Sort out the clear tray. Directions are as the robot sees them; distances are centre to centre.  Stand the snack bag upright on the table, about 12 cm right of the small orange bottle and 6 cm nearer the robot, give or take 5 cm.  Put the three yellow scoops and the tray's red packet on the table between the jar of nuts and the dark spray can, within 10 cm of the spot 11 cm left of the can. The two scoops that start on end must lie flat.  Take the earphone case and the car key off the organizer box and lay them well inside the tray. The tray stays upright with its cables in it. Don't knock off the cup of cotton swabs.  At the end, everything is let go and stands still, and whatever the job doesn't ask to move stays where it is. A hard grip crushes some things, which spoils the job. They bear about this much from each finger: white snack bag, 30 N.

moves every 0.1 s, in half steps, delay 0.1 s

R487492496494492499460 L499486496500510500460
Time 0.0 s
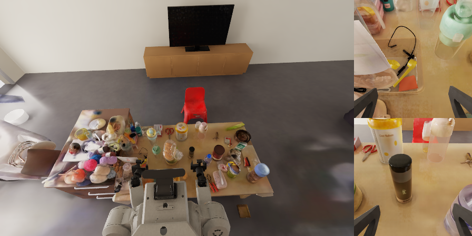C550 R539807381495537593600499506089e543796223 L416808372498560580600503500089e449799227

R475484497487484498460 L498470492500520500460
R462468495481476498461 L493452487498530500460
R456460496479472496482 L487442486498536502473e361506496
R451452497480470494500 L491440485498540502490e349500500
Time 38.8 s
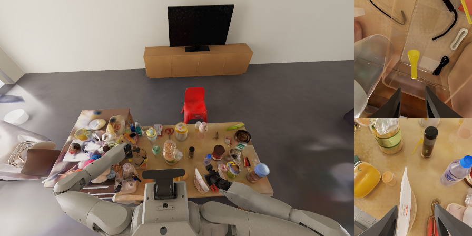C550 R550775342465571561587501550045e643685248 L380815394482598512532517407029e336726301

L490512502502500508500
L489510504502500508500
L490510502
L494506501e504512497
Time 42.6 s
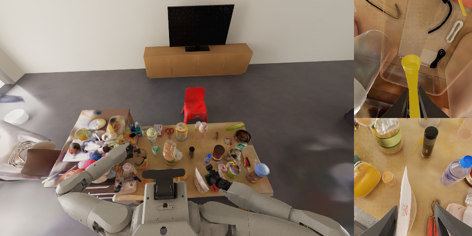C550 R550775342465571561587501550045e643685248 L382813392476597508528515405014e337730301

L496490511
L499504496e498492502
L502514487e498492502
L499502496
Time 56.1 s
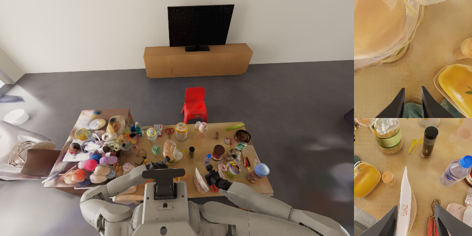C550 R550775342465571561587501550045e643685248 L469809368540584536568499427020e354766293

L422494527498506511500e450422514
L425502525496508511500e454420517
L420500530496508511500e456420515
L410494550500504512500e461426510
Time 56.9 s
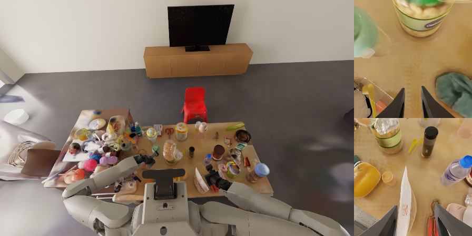C550 R550775342465571561587501550045e643685248 L440811379533591527561502421020e340741297

L431522532494500511500e491462516
L431514542492498510500
L424512551492494510500
L433520541485494507500
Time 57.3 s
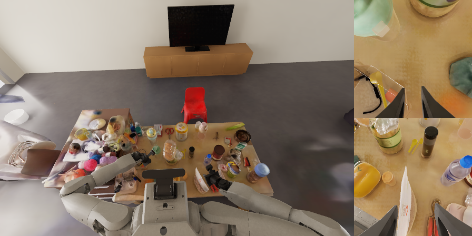C550 R550775342465571561587501550045e643685248 L430815384527594521561500421020e339736299

L438530528481494506500e504476530
L440534528478492504500e507474537
L447528531476490503500
L461506540490492502500
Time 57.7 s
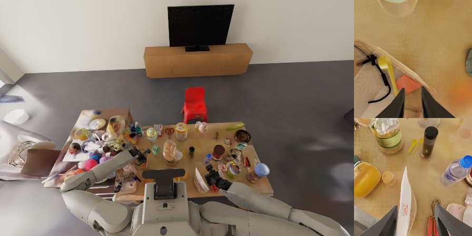C550 R550775342465571561587501550045e643685248 L417824386524597506564489424020e340733304

L476502533492494500500
L483512516487494498500
L475528509486492501500
L477520508488494500500
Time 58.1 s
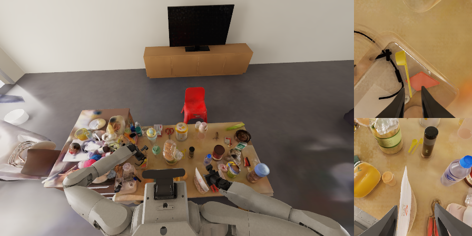C550 R550775342465571561587501550045e643685248 L411825392524597500568483429020e341730310

L486506513494496499500
L492504514496496501500
L497508505494496499500
L496514501494498499500
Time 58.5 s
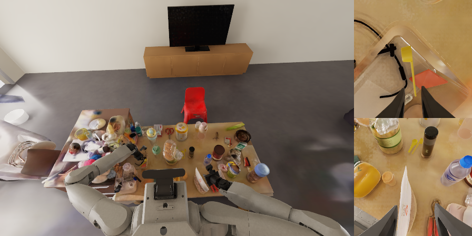C550 R550775342465571561587501550045e643685248 L409828393524597495571479433020e343729312

L494512503494496499500
L492516502494496499500
L494514501494496499500
L498506502
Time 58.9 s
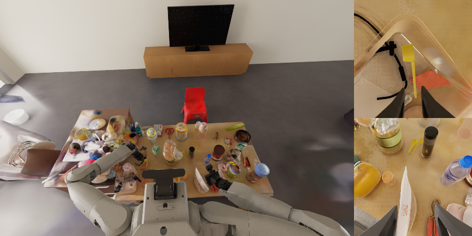C550 R550775342465571561587501550045e643685248 L407831393525596491572475436020e344729314

hold
hold
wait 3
L505522493505496505500
L511542486510490508500
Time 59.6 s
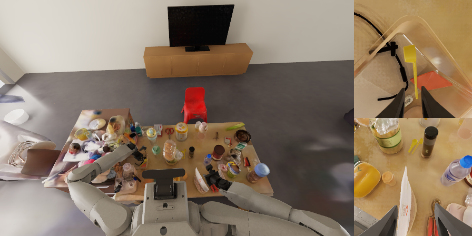C550 R550775342465571561587501550045e643685248 L407832394525597492573476436020e345730315

L518548476507490505500
L518550466500494500500
L509542482
L507530497e509528494
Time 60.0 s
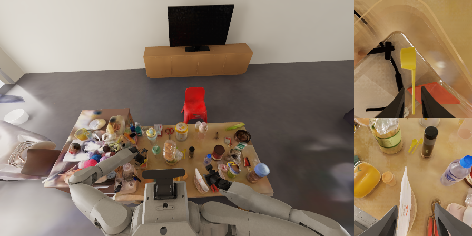C550 R550775342465571561587501550045e643685248 L409841389521598496578481440020e345735312

L509522506e510526498
L509528502
L504526489498500500495
L502514491500500500495
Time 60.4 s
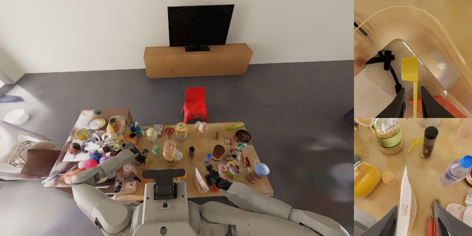C550 R550775342465571561587501550045e643685248 L411844392522598498578482440019e347739313

L500502500502500500491
L498500502500500500493
L498500502500500500495
L500498502502500500495
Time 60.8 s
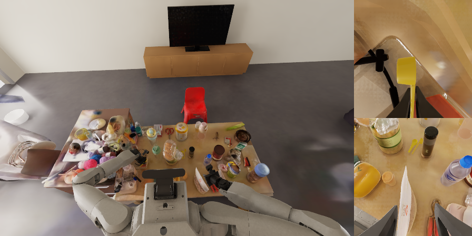C550 R550775342465571561587501550045e643685248 L411846390522598497578481440005e347740312

hold
hold
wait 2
L494472501500500500505
L488444502
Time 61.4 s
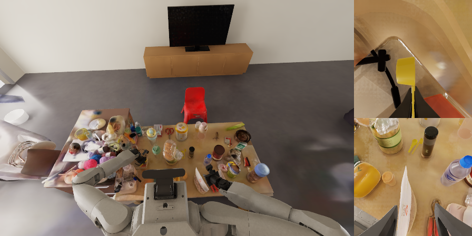C550 R550775342465571561587501550045e643685248 L411845391522598498578481440002e347739312

L483412507
L485394515
L489394514e477400519
L493394516e481398518
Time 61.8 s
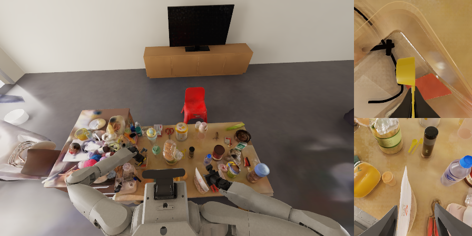C550 R550775342465571561587501550045e643685248 L409834390522598497578481440002e343731312

L496416513e486422513
L496438513e492444510
L496458513e495466505
L496480511
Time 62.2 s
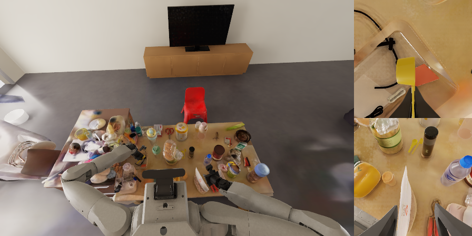C550 R550775342465571561587501550045e643685248 L409823392522598498578481440002e341721314

hold
L498508492
L501506494
L501504496
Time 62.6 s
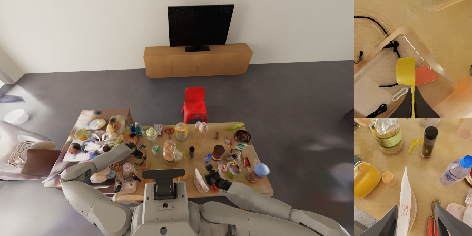C550 R550775342465571561587501550045e643685248 L409821393522598499578482440002e341719314

L499504496
hold
hold
hold
hold
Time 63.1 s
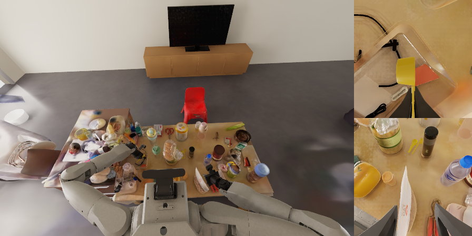C550 R550775342465571561587501550045e643685248 L408822393522598498578482440002e341719314

hold
L520486488509502502500
L539472478517504505500
L558464462518504501500
L554464463520504500500e483530456
L552466462518504501500e485538454
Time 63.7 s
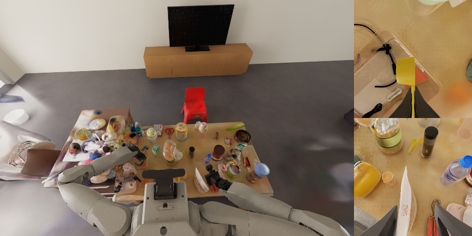C550 R550775342465571561587501550045e643685248 L416816389519598509577491436002e339720310

L552472455521504502500e488536458
L556478442516504501500e489526463
L563482437511504496500
L556478455513502495500
